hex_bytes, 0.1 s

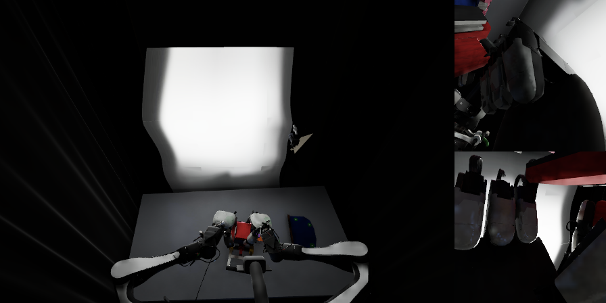R 88 1054 482, -69 71 12, -16 1 -99, 82, tips 25 131 76, 30 22 84, 25 75 10, 40 75 -2, 55 74 -17. L 9 1006 449, 72 69 -12, 16 1 99, 74, tips 30 -125 72, 32 -24 77, 16 -73 11, 31 -72 -3, 44 -72 -18. Camera 1193, -1 71 71, 100 2 0

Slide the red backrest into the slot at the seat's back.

8008008008008008009938008008008008008008008008008008008008008008007FC8217FC800800800AE0800800800800800800800800800800800800800800800
